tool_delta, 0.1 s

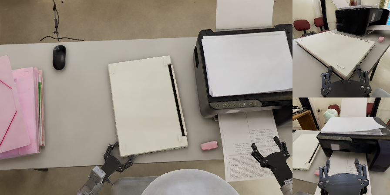R 381 956 156, -28 30 91, 96 3 28, 71. L -85 1128 157, 63 13 77, 78 -1 -63, 71. Camera 1147, 0 95 31, 100 0 0

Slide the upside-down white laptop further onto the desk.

L501499471501500501499
